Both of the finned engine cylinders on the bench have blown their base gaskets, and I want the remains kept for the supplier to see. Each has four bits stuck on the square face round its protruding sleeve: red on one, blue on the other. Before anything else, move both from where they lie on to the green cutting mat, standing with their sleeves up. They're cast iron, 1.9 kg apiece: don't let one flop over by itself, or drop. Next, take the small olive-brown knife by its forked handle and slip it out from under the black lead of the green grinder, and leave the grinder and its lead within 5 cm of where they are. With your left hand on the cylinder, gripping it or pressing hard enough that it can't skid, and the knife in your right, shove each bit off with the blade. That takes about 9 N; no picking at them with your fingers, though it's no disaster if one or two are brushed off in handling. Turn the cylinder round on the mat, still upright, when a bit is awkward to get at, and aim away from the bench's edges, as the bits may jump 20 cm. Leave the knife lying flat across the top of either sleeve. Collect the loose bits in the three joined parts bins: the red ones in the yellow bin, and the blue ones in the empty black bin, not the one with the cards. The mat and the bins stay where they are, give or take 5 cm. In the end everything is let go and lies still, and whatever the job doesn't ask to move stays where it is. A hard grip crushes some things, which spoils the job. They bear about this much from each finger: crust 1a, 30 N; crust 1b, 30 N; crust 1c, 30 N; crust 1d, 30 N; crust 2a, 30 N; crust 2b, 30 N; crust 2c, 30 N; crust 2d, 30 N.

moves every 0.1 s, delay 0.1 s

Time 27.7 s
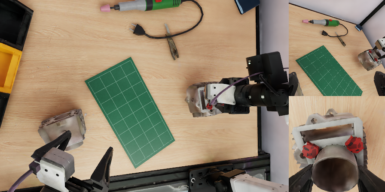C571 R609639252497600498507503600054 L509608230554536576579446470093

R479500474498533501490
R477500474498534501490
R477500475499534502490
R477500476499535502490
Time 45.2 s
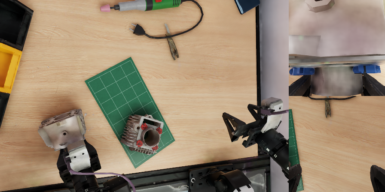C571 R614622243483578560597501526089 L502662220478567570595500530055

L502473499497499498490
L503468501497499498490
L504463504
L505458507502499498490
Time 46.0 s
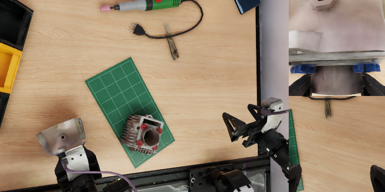C571 R614622243483578560597501526089 L502656214480581555595503531055

L503440520515500500490
L503437522517500501490
L503434525519500501490
L502433526520500500490
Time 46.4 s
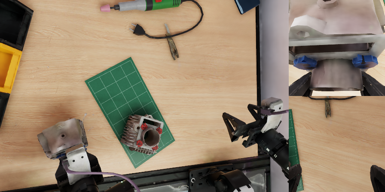C571 R614622243483578560597501526089 L502651212480584550595505531055

L501433525521500500490
L500432525521500500490
L499427528524500501490
L500432529525500500490
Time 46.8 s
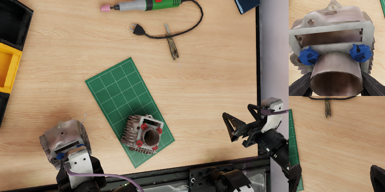C571 R614622243483578560597501526089 L503646211479586547595506531055

L500440529525500499490
L498447529525499500490
L497449528524499500490
L498449529524499500490
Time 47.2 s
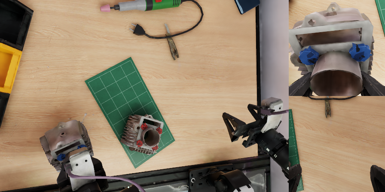C571 R614622243483578560597501526089 L503644211479586547595506531055

L499449529525499499490
L500450530525499499490
L500455529524499500490
L499462529523499502490
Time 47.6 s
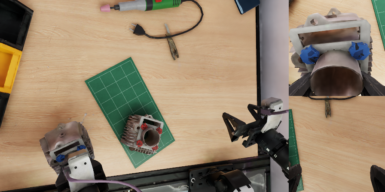C571 R614622243483578560597501526089 L504638211483586549595502531055

L497470528522499504490
L495477526521499505490
L494481523519499505490
L495482521517499504490
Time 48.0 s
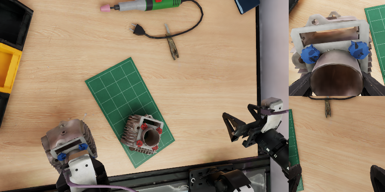C571 R614622243483578560597501526089 L504635213483583553595500531055

L495484519516499504490
L495485518515499504490
L495485517514499504490
L495485517514499504490
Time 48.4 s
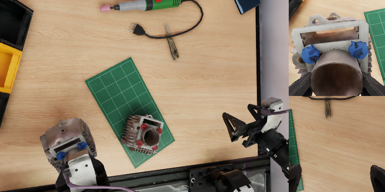C571 R614622243483578560597501526089 L504635214482582555595500531055

L495486517514499504490
L495486517514499504490
L495486516514499504490
L494486516514499505490
L493486516513499505490
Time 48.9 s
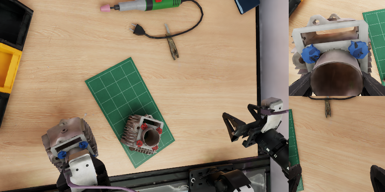C571 R614622243483578560597501526089 L504635214483582555595499531055

L492486516513499505490
L492486516513499505490
L500500500500500500490
hold
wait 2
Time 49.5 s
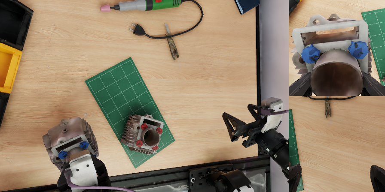C571 R614622243483578560597501526089 L505635214484582555595498531055

L499499502
L496495507505499502490
L494491511509499504490
L491487515512499506490
L489483519516498507490
L489483519516498507490
L489484519516498507490
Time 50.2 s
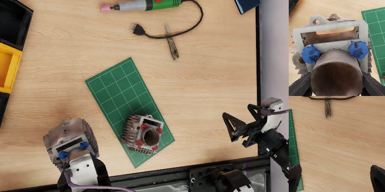C571 R614622243483578560597501526089 L505635214484582555595498531055

L490484518515498507490
L490486516514498506490
L491486516513498506490
L491486516513498506490
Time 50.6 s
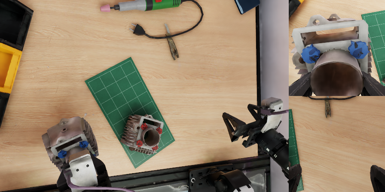C571 R614622243483578560597501526089 L504634215483581556595498531055

L491486515513498506490
L491486515513499506490
L491486515513499506490
L491486516513498506490
L491486515513498506490
L491486515513499506490
L492486515513499506490
L491486515513499506490
L500500500500500500490
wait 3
L499498502
L496494507505499502490
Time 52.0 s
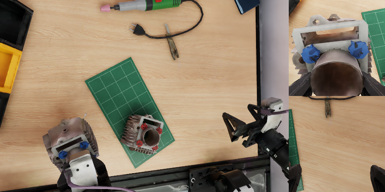C571 R614622243483578560597501526089 L505635214484582555595498531055

L494491510509499504490
L492487514512499505490
L490484518515499507490
L490484518515498507490
L490484517515499506490
L491484517515499506490
L491485516514499506490
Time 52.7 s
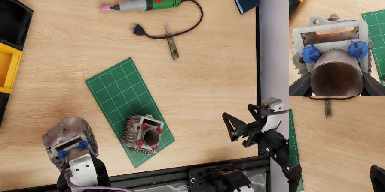C571 R614622243483578560597501526089 L504634215483581556595498531055

L491486516514499506490
L491486516513499506490
L491486516513499506490
L491486515513499506490
L492486515513499506490
L492486515513499506490
L491486515513499506490
L492486515514499506490
L492486515514499505490
L500500500500500500490
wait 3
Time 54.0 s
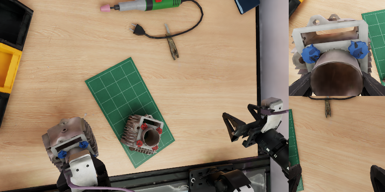C571 R614622243483578560597501526089 L504634214484582555595499530055

L500499502
L497495506505500502490
L495491510509499504490
L493487514512499505490
L491484518516498506490
L491484518515498506490
L492484518515498506490
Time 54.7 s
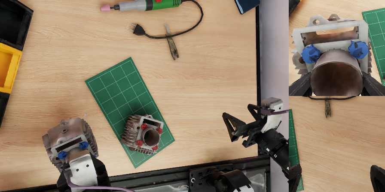C571 R614622243483578560597501526089 L504635214483582555595499530055

L492485517515498506490
L493485516514498505490
L493486516514498505490
L493486516514498505490
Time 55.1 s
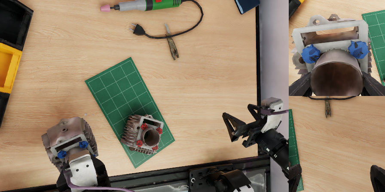C571 R614622243483578560597501526089 L504634215483581556595499531055

L493486516514498505490
L493486516514498505490
L492486516514498505490
L493486516514499506490
L493486516514499506490
L492486516513499506490
L492486516513499506490
L500500500500500500490
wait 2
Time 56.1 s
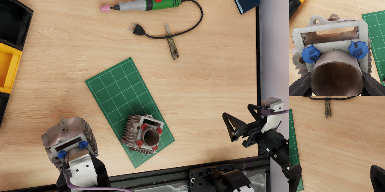C571 R614622243483578560597501526089 L504634214483581556595498531055

hold
L499498502
L499498503
L499498503
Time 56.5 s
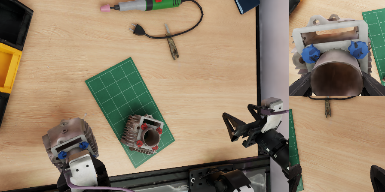C571 R614622243483578560597501526089 L504635214484582555595498531055

L504498509495501500490
L509498515487502499490
L515498520480504497490
L521493523478506495490
L529490523478509491490
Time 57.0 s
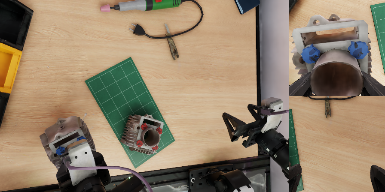C571 R614622243483578560597501526089 L503637218479589539594507534055

L533490521476511488490
L535492519475512488490
L534494517473513487490
L535494517477518489490
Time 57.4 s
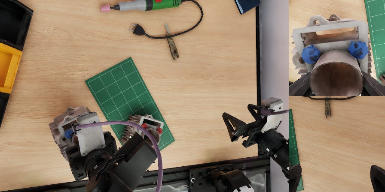C571 R614622243483578560597501526089 L509636227483596524595510529055

L536493516480523489490
L537491516486527490490
L537489515488529489490
L536488515490529490490
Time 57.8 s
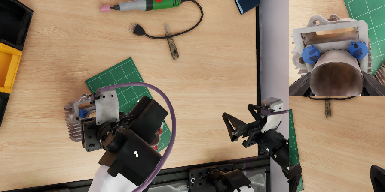C571 R614622243483578560597501526089 L518638238485598514599514506055

L534487516490529490490
L534487517491529490490
L533486517491529489490
L533484517491529489490
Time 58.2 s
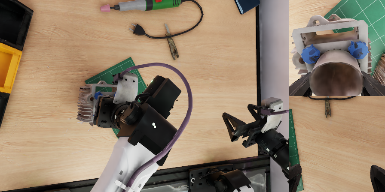C571 R614622243483578560597501526089 L524638247486598513597516483055

L534483517491530489490
L533482516492529488490
L531481513492527488490
L526480506492522487490
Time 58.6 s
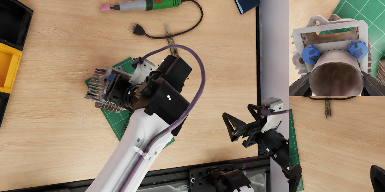C571 R614622243483578560597501526089 L532640258488598513588517455055

L520484498492516487490
L515487492493511487490
L512489489493508487490
L512490490493505487490
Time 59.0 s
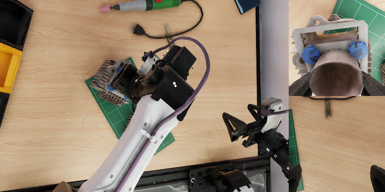C571 R614622243483578560597501526089 L535642261488599512581517443055

L513493490493504486490
L513495491494503486490
L514495492494503486490
L514496492494503486490
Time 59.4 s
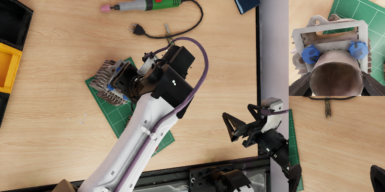C571 R614622243483578560597501526089 L535644261488599512578517440055

L514494492494502486490
L513492491494501486490
L512490489494501486490
L511488488494501486490
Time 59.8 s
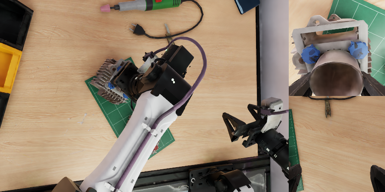C571 R614622243483578560597501526089 L536645262488599512578517439055

L511487488494501486490
L511486488494500486490
L511486488495500486490
L512485489496500487490
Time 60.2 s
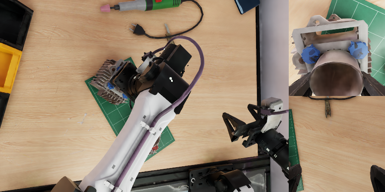C571 R614622243483578560597501526089 L535646262490599509578514439055

L512484489497501488490
L513481490498501489490
L512481491499501490490
L510487493498501492490
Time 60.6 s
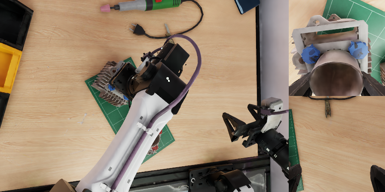C571 R614622243483578560597501526089 L536643260496600509579509439055

L507496495497500495490
L505505496497500498490
L504508499
L504508502
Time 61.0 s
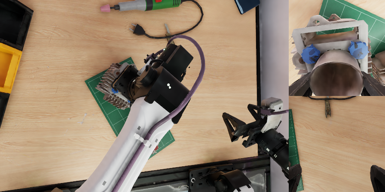C571 R614622243483578560597501526089 L537640258500600507579505439055

L504507503
L504507503
L504507503
L504507503
L503507503
L503506503
L502506502
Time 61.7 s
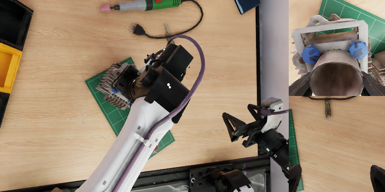C571 R614622243483578560597501526089 L538641259500600508579504439055

L501504501
hold
hold
L499498499
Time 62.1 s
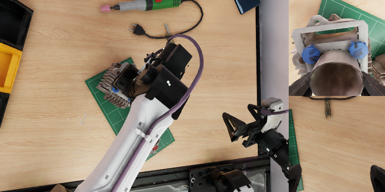C571 R614622243483578560597501526089 L538643259500600507579504439055

L499498499
L499498499
L499498499
L499498499
L499498499
L500498499
hold
L500505498500500499490
L500512498501500497490
L500519497502501496490
L501521496503501495490
L502510497504501495490
L504498501506501494490
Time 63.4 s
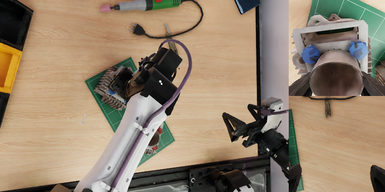C571 R614622243483578560597501526089 L537652258499600505579503439055

L505498504506501494490
L505502505505501495490
L506505505505501495490
L506509505504501495490
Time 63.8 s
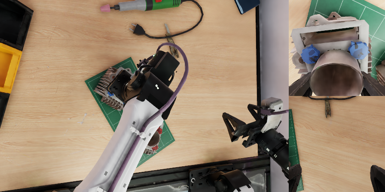C571 R614622243483578560597501526089 L537652257501600506579503439055

L506509505504501496490
L506509506504501496490
L507509506503501496490
L506509506503501496490
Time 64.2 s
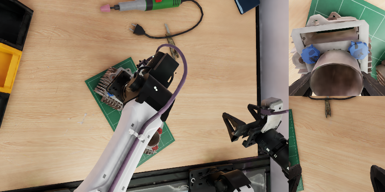C571 R614622243483578560597501526089 L537652257502600507579503439055

L507509506503501497514
L507508506503501497511
L505507504502501498524
L496518493495501503515
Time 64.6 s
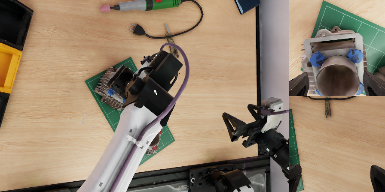C571 R614622243483578560597501526089 L540645262511597520579504439070

L491522486489501507513
L489517483488501508500
L489508483487501508506
L489501482488501508500
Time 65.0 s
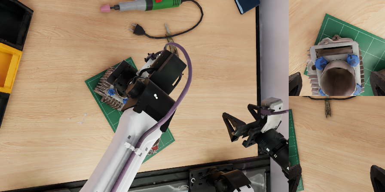C571 R614622243483578560597501526089 L541643263512597522579504439084

L489497482488501509506
L488499479487501509500
L487508479486501510500
L486517480486500510500
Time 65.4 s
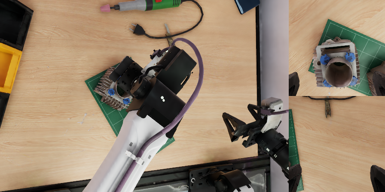C571 R614622243483578560597501526089 L541634264513596524580504440090

L486525480486500510500
L487527482486500510500
L488527483487500509500
L489526484487500509500
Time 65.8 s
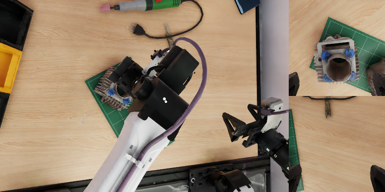C571 R614622243483578560597501526089 L540634262511597521580504439090

L490525486488500508500
L492524488489500507500
L495519491492500505500
L498510494495501503500
